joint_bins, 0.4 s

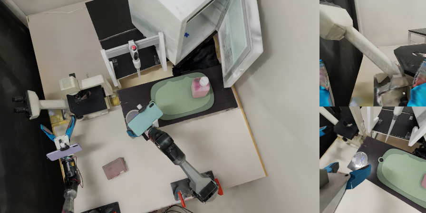R joints 25 86 -94 0 65 139, 380 -94 233, 52 24 -82, 41 -91 -1, 124. L joints 2 90 -34 3 -53 143, 522 294 218, 100 2 1, 2 -99 -12, 142. Camera 172 -140 1534, 20 -6 -98, -30 -96 0

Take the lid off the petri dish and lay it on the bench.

128 142 140 128 102 128 204 128 128 128 128 128 128 255
